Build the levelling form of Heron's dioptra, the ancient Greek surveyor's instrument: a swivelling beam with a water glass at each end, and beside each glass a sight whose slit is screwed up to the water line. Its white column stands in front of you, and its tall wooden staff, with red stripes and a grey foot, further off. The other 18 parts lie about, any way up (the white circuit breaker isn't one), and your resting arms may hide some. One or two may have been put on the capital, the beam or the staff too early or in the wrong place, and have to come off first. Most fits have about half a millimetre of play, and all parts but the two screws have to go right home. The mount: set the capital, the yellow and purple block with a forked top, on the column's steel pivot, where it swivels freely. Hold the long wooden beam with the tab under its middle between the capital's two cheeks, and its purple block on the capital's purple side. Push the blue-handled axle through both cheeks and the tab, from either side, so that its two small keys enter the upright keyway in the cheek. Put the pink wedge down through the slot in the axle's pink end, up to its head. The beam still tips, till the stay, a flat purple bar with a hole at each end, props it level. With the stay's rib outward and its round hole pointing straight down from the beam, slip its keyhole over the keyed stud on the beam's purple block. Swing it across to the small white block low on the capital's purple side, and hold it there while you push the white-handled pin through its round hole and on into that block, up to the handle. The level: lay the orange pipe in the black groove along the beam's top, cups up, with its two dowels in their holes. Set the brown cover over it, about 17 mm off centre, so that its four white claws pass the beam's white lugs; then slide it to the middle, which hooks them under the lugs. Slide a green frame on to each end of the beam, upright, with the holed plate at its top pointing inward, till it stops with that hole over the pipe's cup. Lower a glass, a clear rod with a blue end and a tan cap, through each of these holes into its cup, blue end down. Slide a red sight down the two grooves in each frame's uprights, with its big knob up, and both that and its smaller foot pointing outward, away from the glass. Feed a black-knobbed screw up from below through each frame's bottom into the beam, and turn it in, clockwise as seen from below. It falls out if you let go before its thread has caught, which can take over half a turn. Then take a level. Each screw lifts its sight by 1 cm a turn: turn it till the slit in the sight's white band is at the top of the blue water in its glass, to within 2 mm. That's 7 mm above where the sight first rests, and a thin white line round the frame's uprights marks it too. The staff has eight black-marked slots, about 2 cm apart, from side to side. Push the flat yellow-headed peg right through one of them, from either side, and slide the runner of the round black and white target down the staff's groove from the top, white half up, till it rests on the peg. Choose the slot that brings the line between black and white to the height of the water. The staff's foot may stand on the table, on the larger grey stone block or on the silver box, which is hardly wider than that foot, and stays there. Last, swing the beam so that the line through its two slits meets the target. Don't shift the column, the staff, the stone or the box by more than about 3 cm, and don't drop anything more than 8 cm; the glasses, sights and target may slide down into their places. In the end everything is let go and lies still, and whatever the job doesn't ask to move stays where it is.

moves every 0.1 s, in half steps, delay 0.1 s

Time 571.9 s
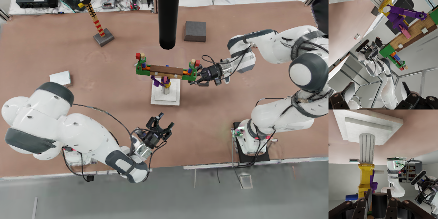C573 R534738366407522471531504405028e623621326 L506724312562489578439430538084e411629286

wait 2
R500500500500498500490
R498502500500496500490
R498502500500486500490
R498504498498478500490
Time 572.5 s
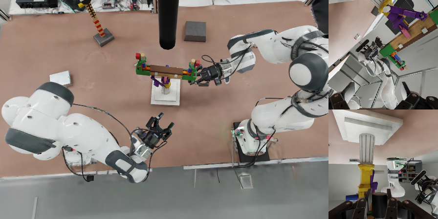C573 R534738366407522470531504405028e623621327 L506724312562489578439430538084e411629286

R498504498498462500490
R498504500498452502490
R498506504498444504490
R499508510498440506490
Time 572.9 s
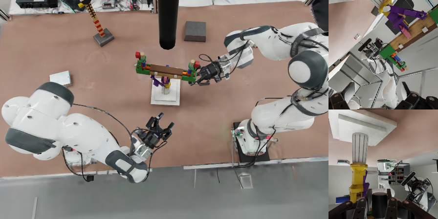C573 R534737364414525456547504412028e623623330 L506724312562489578439430538084e411629286

R499510512498438506490
R499510510496434504490
R499512508496432504490
R502512506498432502490
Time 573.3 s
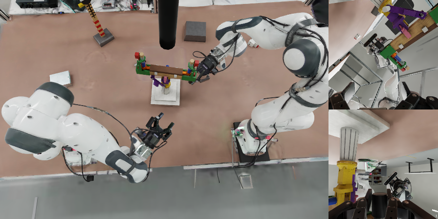C573 R535736364431526432571505430028e623628343 L506724312562489578439430538084e411629286

R502514506498432502490
R503514508498432502490
R503514508498432502490
R503514510498430500490
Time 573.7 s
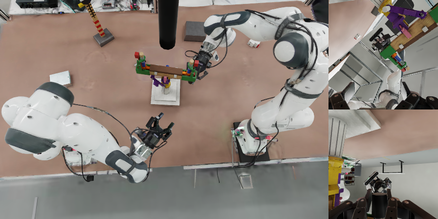C573 R535736363457526414590505456028e620636354 L506724312562489578439430538084e411629286

R505516512498430500490
R505516512500430500490
R507516514500432500490
R507516516500432498490
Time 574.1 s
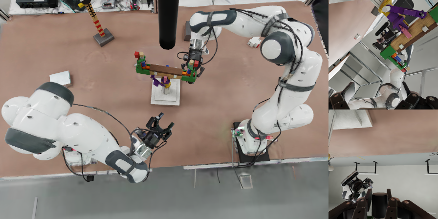C573 R536736362487528405599506489028e613645362 L506724312562489578439430538084e411629286

R507516516498436498490
R507516516498440498490
R505516516498454498490
R505516518498466500490
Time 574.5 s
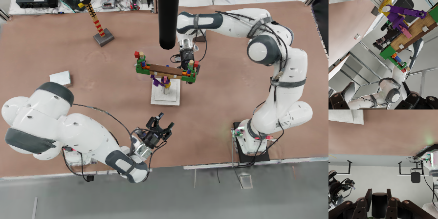C573 R536736362517529406598504519028e604655366 L506724312562489578439430538084e411629286

R505518518498480500490
R505520518498488502490
R505520516498492502490
R505520514498492502490
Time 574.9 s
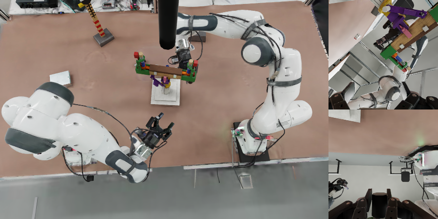C573 R537735363525528407596504527028e600659368 L506724312562489578439430538084e411629286

R503520512498492502490
R501518510498494502490
R500514506
R498510502
